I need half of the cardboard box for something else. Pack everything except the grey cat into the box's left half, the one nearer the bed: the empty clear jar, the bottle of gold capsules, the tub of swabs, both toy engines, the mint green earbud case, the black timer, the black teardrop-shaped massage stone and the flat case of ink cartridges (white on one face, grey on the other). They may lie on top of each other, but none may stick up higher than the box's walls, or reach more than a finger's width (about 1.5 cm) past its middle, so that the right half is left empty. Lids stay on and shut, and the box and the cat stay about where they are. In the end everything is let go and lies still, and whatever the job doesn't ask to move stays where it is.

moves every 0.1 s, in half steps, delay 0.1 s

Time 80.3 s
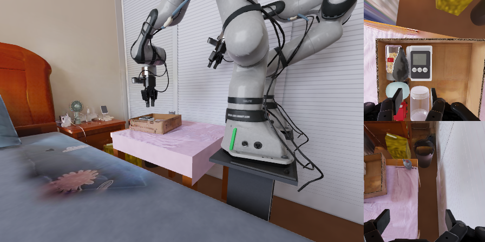C511 R548458532463588529558497581089e664409435 L450517485500600500540500592050e518393407

L580460452
L567466462
L533482481
L512498493
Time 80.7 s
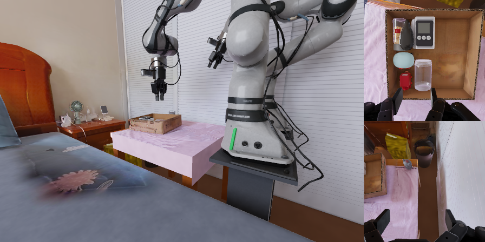C511 R548458532463588529558497581089e664409435 L465508476500600501540500592050e534384398

L497506503
L497504503
hold
hold
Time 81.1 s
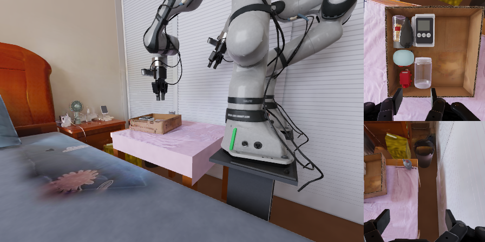C511 R548458532463588529558497581089e664409435 L466508476500600501540499592050e535384398

hold
hold
hold
hold
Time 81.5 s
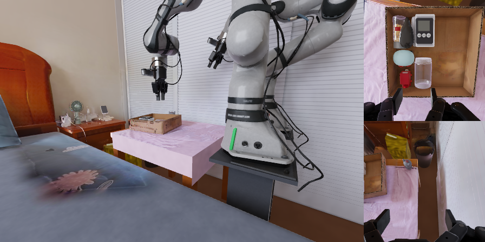C511 R548458532463588529558497581089e664409435 L466508476500600501540499592050e535384398

hold
hold
hold
hold
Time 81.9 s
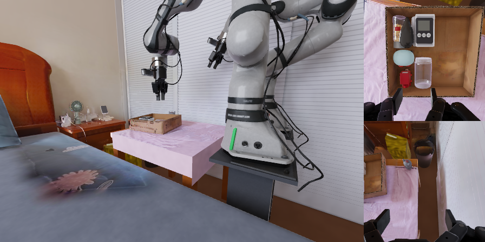C511 R548458532463588529558497581089e664409435 L466508476500600501540499592050e535384398

hold
hold
hold
hold
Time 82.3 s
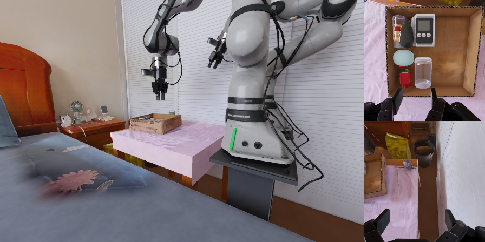C511 R548458532463588529558497581089e664409435 L466508476500600501540499592050e535384398

done
